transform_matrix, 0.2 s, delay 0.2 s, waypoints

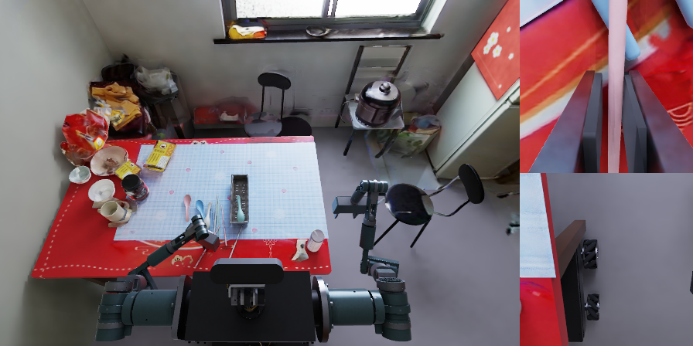R 427 -416 124, 1 2 -100, -1 -100 -2, 80. L 316 252 12, -9 5 -99, -46 -89 0, 9. Camera -90 -40 1320, 54 2 -84, 0 -100 -2
right matrix: 1.000 -0.011 0.008 0.427 -0.011 -1.000 0.015 -0.416 0.007 -0.015 -1.000 0.124; gripper: 0.080
left matrix: 0.884 -0.459 -0.093 0.316 -0.457 -0.889 0.046 0.252 -0.104 0.002 -0.995 0.012; gripper: 0.009

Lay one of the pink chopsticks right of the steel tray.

right matrix: 1.000 -0.012 0.008 0.427 -0.012 -1.000 0.015 -0.416 0.007 -0.015 -1.000 0.124
left matrix: 0.888 -0.450 -0.094 0.327 -0.448 -0.893 0.049 0.242 -0.106 -0.001 -0.994 0.049; gripper: 0.002
